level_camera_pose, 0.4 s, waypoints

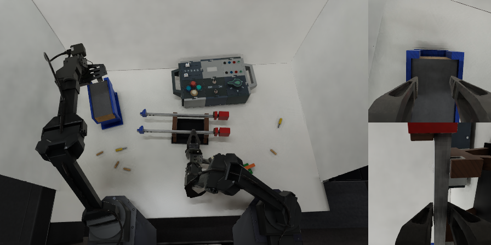R 32 912 341, 3 1 100, -1 100 -1, 15. L -383 826 539, -8 95 29, 96 0 27, 40. Camera 1017, -1 92 39, 100 1 0
R508728335503501600499600499015 L404706385492595529596500527040

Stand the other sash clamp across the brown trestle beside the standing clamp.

R508731335504501600499600499000
